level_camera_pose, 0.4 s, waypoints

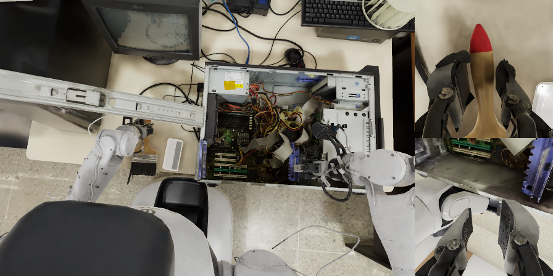R 282 751 8, -50 87 2, 86 50 -5, 27. L -234 979 179, 16 91 38, 99 -12 -12, 25. Camera 1025, 1 99 13, 100 -1 0
R570688252450587502586550495027 L441745295516591538599488488025

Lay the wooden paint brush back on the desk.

R570688252450587502586550495026 L444740281533588535584489447000
